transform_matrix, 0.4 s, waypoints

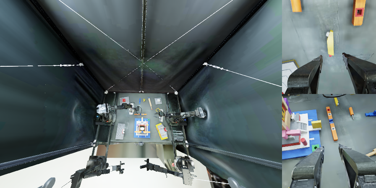R 20 -176 162, 12 85 -52, 99 -13 1, 24. L 110 146 53, 2 0 -100, -100 1 -2, 36. Camera -180 15 1234, 43 -1 -90, 1 -100 1
right matrix: 0.055 0.991 0.121 0.020 0.512 -0.132 0.849 -0.176 0.857 0.015 -0.515 0.162; gripper: 0.024
left matrix: -0.005 -1.000 0.019 0.110 -1.000 0.005 0.003 0.146 -0.003 -0.019 -1.000 0.053; gripper: 0.036

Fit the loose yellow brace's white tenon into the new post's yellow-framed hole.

right matrix: 0.054 0.991 0.120 0.020 0.512 -0.131 0.849 -0.176 0.858 0.016 -0.514 0.162; gripper: 0.025
left matrix: -0.002 -1.000 0.023 0.113 -1.000 0.002 -0.003 0.158 0.003 -0.023 -1.000 0.055
